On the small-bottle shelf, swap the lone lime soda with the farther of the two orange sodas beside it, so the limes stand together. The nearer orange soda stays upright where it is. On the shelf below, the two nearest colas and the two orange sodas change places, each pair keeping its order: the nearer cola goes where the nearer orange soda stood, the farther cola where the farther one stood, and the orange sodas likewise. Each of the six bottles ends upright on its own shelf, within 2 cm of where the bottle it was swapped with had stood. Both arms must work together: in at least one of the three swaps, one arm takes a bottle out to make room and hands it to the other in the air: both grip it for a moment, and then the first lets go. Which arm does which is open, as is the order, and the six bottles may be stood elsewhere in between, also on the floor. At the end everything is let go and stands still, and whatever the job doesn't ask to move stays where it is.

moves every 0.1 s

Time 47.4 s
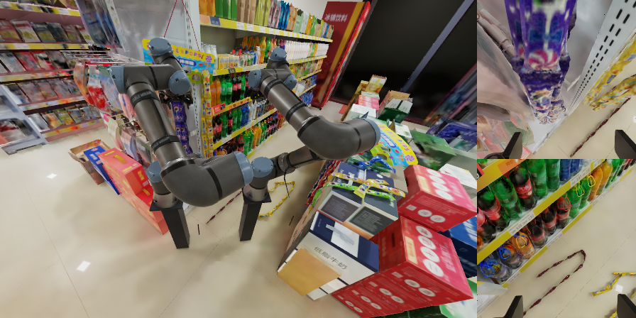C540 R544587498493589546598499518087 L432586451494588547599499515088

R499504500499498505500 L504504497
R497507500498497511500 L508508495
R496509500498495515500 L510510493500500501500
R496509502499494518500 L512513492501500502500
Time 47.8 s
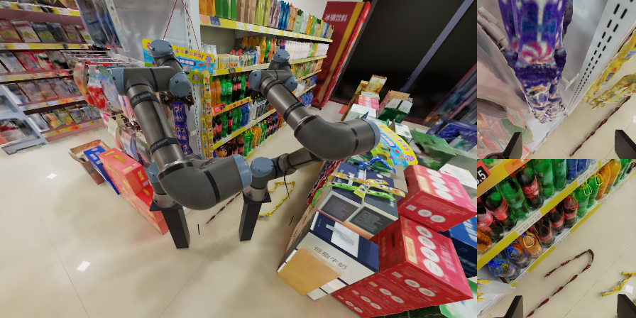C540 R544588498485588544598506520087 L434588450494588547599499515088

R496507503501493521500 L514514491
R497504503502494519500 L513513492
R499500503504493520494 L514513492502500502500
R500497504506493520494 L514513492503500502500
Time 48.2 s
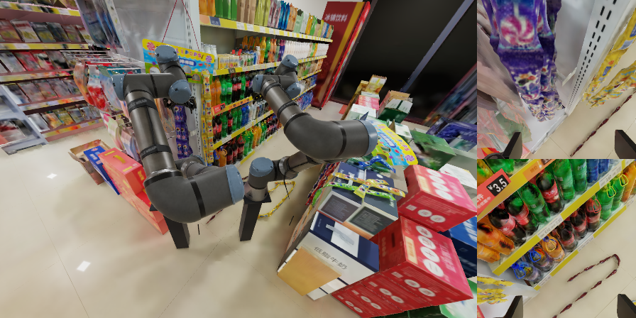C540 R543589499469584544594522525087 L437591448493588548599500515088

R501496503506493518494 L513512493503500502500
R503493503508493519490 L514513493504500502500
R505490502510492519495 L514513492504500502500
R505490501510492517500 L513512493504500502500
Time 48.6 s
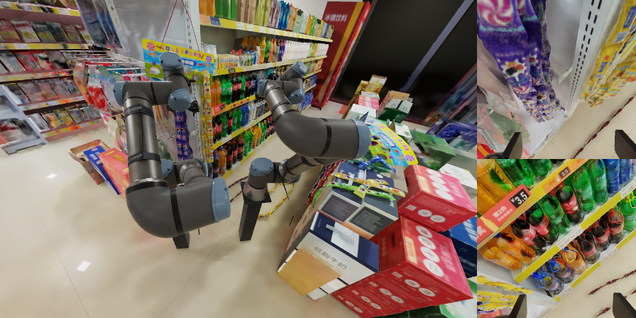C540 R543588500453575547588535533080 L441594446491586550599502514088

R507488499512492517500 L514513493504501501500
R508486498513491516500 L515514493505501501500
R508487497513492514500 L514512494505501501500
R509486495514492514500 L515513495506501500500
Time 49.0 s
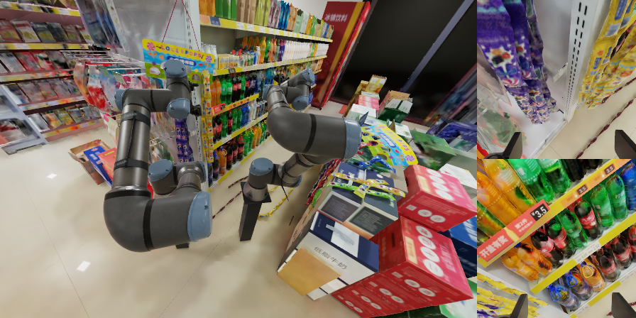C540 R545585499440563550580542542079 L444597444491584553599502514088

R510486494515491515500 L516513496507501500500
R509488493514492513500 L515512497506501500500
R509488492515491514495 L516512497507501499500
R509488490516491514495 L518512498508501499500
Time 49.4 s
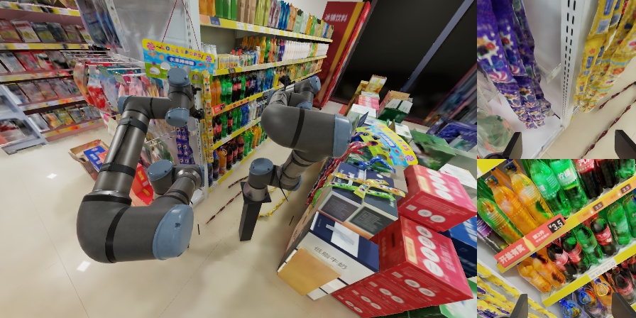C540 R547582498430549552571546553079 L448600444491581558599501513088

R508489490514492513495 L516511499507501499500
R508490489515492513490 L518511500508501499500
R507491489515491514495 L519511502508502498500
R506492490514492513500 L517510503507502498500
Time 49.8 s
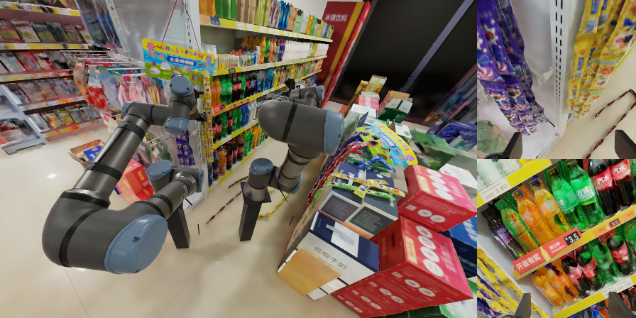C540 R549579495422535551562546564073 L452602444493577563599500512088

R505494490514492514500 L518510504508502498500
R504496491515492516500 L519510505508502498500
R503497492513493515500 L517509505507502498500
R502499495513493516500 L518509506507502498500
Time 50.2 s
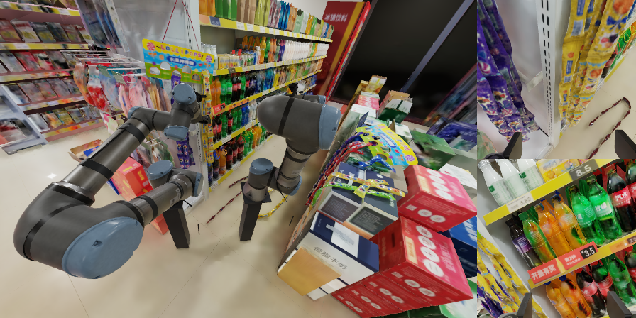C540 R550578493415519549552545573072 L456604445495573568599497510088

R501500497513493517500 L519508507507503498500
R501501499511494516500 L517508507506503498500
R499503502511495517494 L518508508506503498500
R498505505511496519494 L519508509505503498500
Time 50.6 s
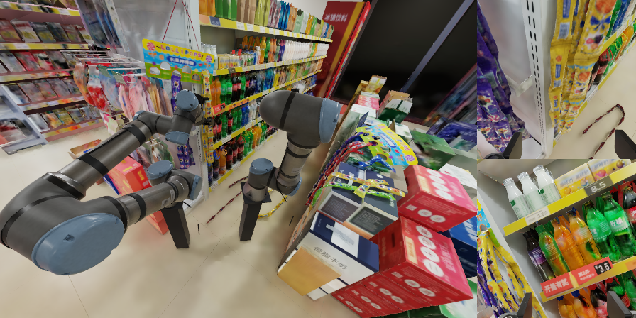C540 R550578493411502545541544580072 L460606446498569572600495508088

R497506507510497518494 L518508509505502499500
R495507510509499517490 L519508509505502499500
R494508512507500515495 L519509510505503499500
R493508514506501513500 L520509510505503499500
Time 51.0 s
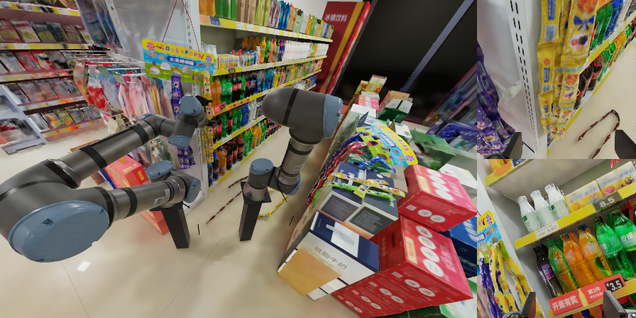C540 R549580495411486543533543584065 L465608449500566575600494505088

R493509515505501513500 L520510511505503499500
R494508513504501510500 L517508509504503500500
R493508513504502509500 L517509510504503500500
R492508513503502507500 L517509510504503500500
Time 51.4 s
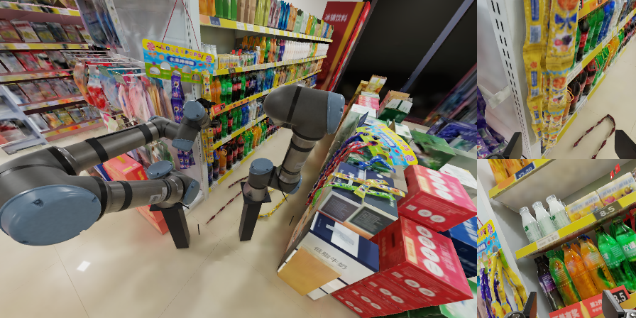C540 R547582498413476543530542585064 L469610451502563578600493502088

R491508513503503507500 L518510510504503500500
R490509513503503506500 L519511511504503500500
R490509514503503506500 L520511511504503500500
R490508513503503505500 L518511510504503500500
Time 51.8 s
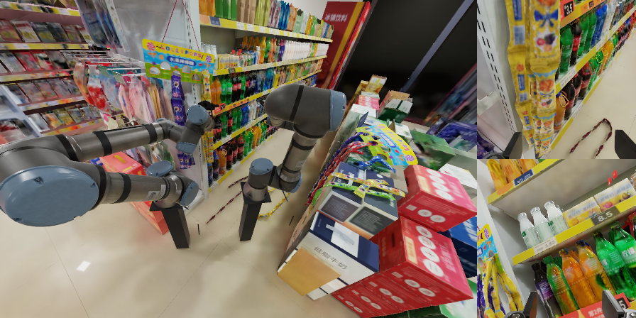C540 R545584501415470544530542586064 L474612454505560580600493500088

R489508513503503504500 L518512510504503501500
R489508513502504504500 L518512510504503501500
R488508513502504503500 L518513511504503501500
R488508513502504503500 L518513511504503501500
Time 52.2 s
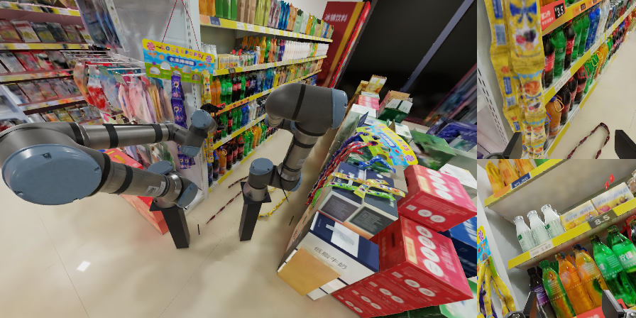C540 R542585504418466546531541586064 L478614456506557582600494497088

R487507513502504502500 L518513511504503501500
R487507512503504502500 L517513511504503501500
R487507512503504501495 L517514511503503501500
R486507512503504500495 L517514511503503501500
